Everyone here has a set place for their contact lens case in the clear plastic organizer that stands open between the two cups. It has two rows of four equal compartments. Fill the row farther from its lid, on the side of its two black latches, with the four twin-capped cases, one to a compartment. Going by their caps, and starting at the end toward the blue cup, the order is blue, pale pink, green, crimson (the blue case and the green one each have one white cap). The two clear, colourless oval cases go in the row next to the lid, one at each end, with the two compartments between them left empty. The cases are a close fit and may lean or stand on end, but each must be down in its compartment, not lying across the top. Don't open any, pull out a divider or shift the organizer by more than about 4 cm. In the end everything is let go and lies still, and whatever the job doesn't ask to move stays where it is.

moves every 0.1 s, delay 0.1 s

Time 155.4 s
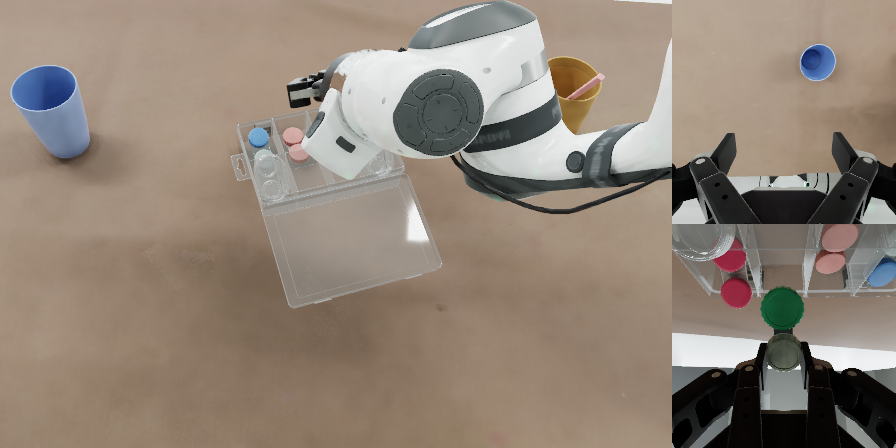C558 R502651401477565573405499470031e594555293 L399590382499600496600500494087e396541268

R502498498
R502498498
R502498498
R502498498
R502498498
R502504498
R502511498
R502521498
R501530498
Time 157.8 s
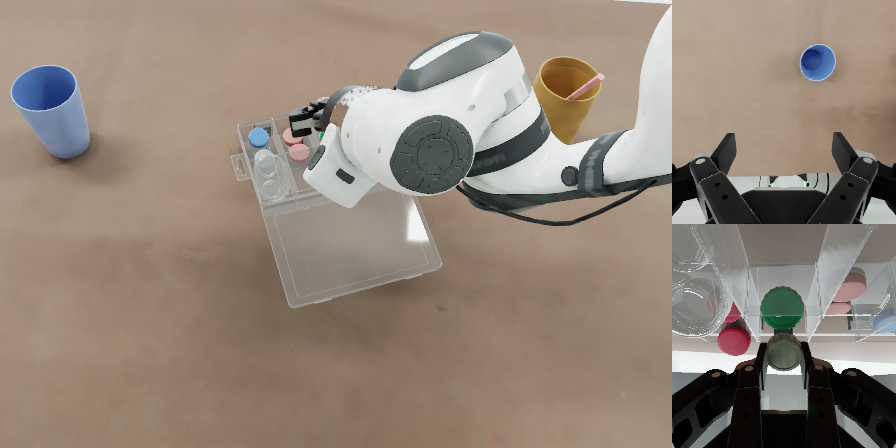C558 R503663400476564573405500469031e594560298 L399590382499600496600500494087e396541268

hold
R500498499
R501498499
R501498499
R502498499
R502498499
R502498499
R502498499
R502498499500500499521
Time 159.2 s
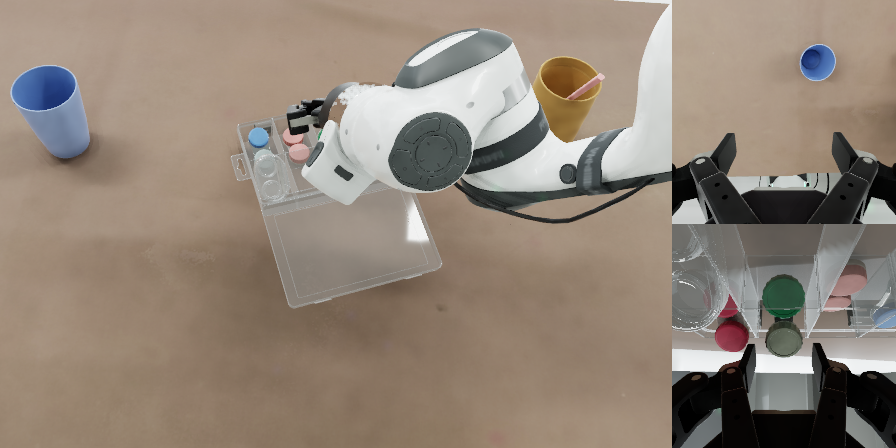C558 R502661401476563573405499469052e595559296 L399590382499600496600500494087e396541268

R540446498
R558436497
R568441494
R571450491498502498500
R556470488498502498500
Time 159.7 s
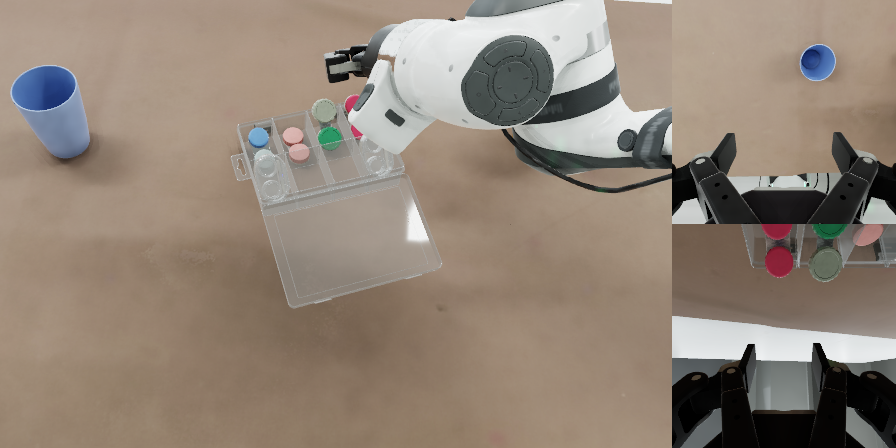C558 R515641404474563573405498468052e597551286 L399590382499600496600500494087e396541268

R540487488498502498500
R522500488498501498500
R510506490497501499500
R505507492497501500500
R504506494497501500500
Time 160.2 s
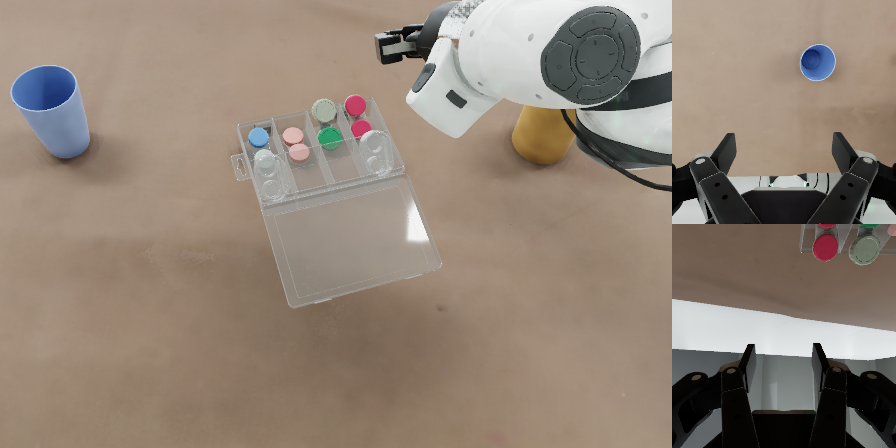C558 R527634402476563574405500469052e597545276 L399590382499600496600500494087e396541268

R504505495
R504505495
R504504496
R504502497
R503500498
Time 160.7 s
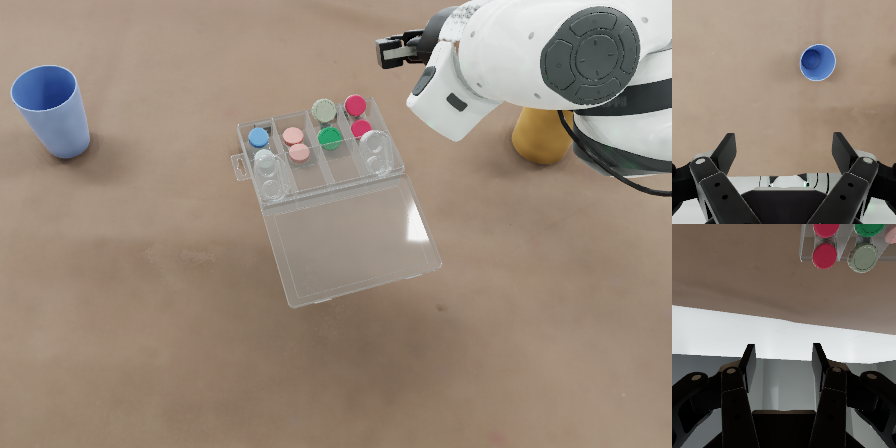C558 R528636401476564573405499470052e597545276 L399590382499600496600500494087e396541268

R501498498
R499498499
R498498499
hold
hold
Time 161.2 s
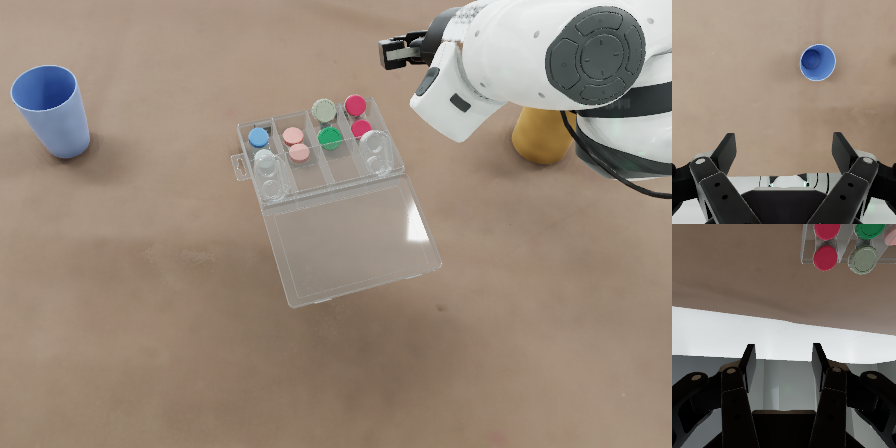C558 R528635401476564573405499470052e597545275 L399590382499600496600500494087e396541268

hold
hold
hold
hold
hold
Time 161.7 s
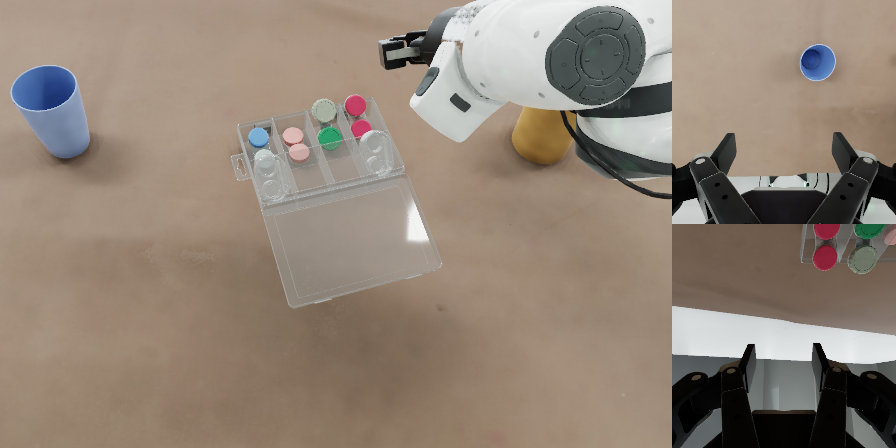C558 R528635401477564573405499470052e597545275 L399590382499600496600500494087e396541268

hold
hold
hold
hold
hold
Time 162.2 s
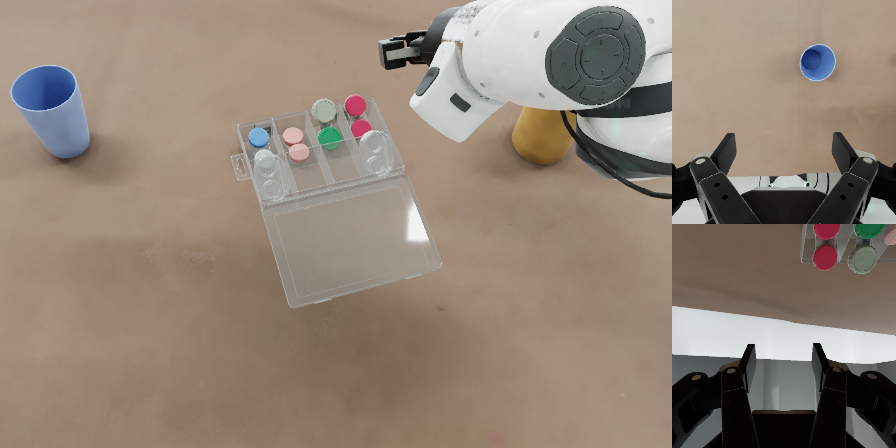C558 R528635401477564573405499470052e597545275 L399590382499600496600500494087e396541268

hold
hold
hold
hold
hold
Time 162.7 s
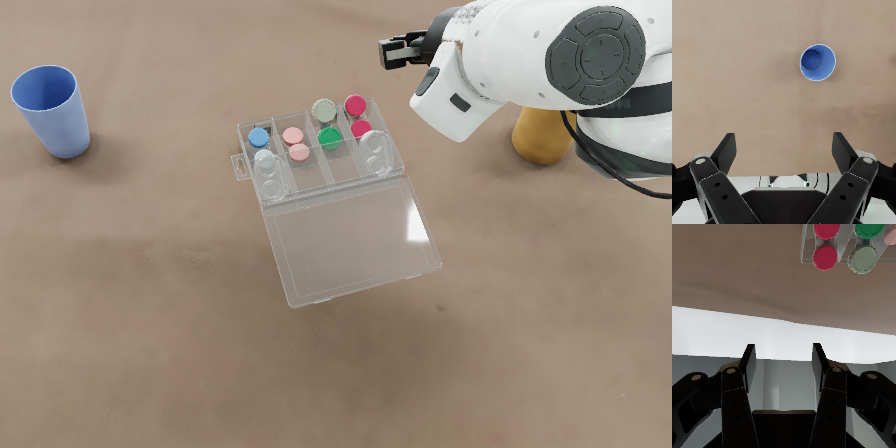C558 R528635401477564573405499470052e597545275 L399590382499600496600500494087e396541268

done
